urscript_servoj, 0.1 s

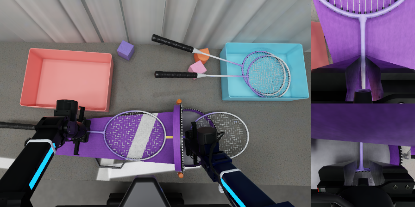R joints 10 104 36 1 -8 93, 313 -157 57, 33 25 -91, 93 9 36, 27. L joints 1 114 65 -41 6 -84, 332 237 91, -1 -9 -100, -100 8 0, 8. Camera 307 -1 897, 17 -3 -98, 1 -100 3
servoj([0.1661, 1.8203, 0.6354, 0.0245, -0.1371, 1.6258]) # right
rq_move(174) # right
servoj([0.0211, 1.9834, 1.1341, -0.7128, 0.0981, -1.4708]) # left
rq_move(232) # left

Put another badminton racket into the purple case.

servoj([0.1701, 1.8230, 0.6333, 0.0196, -0.1338, 1.6262]) # right
rq_move(170) # right
servoj([0.0193, 1.9564, 1.1442, -0.7431, 0.0895, -1.4731]) # left
rq_move(255) # left
